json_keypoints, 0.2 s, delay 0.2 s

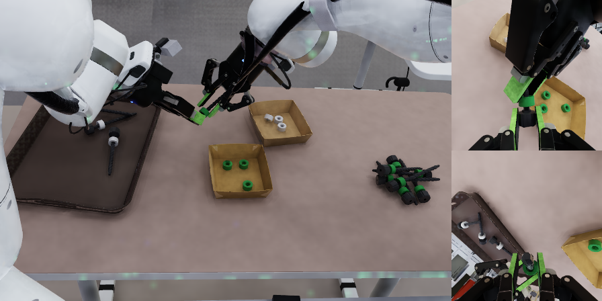R 540 137 108, -6 56 -82, -60 -68 -42, 30. L 514 167 98, 7 -79 -61, -78 -42 46, 25. Camera -256 197 709, 73 -10 -67, -7 -99 8
{"right": {"points": [548.0, 70.0, 207.5, 555.3, 154.3, 118.8, 525.3, 120.4, 98.1]}, "left": {"points": [506.4, 262.5, 170.6, 496.6, 157.9, 108.4, 532.0, 176.9, 87.4]}}

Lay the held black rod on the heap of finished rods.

{"right": {"points": [531.9, 73.0, 220.5, 560.6, 143.7, 124.7, 530.7, 110.1, 103.8]}, "left": {"points": [506.6, 263.4, 170.5, 506.8, 164.2, 102.3, 522.5, 172.6, 92.9]}}
